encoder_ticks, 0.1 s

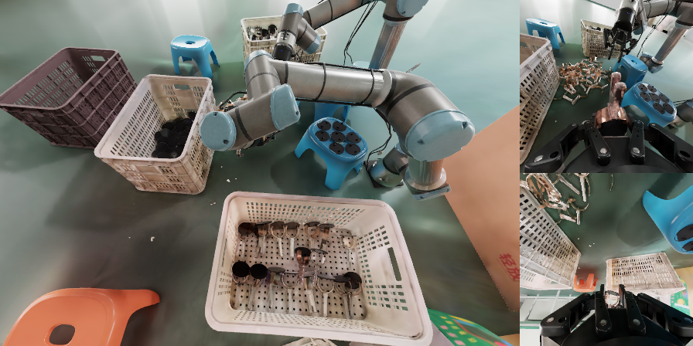R joints 98 -80 100 -145 -45 -45, 582 105 369, 31 75 -58, -93 37 -1, 33. L joints 92 -52 42 -55 -126 -71, 645 308 345, -32 -60 -73, -95 22 24, 64. Camera 679 757 837, -4 -52 -85, -100 7 0
3169,1135,3180,395,1530,1538,33,3099,1453,2528,1425,615,1235,64

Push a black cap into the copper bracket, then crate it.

3169,1132,3180,395,1530,1537,33,3164,1471,2451,1478,676,838,48
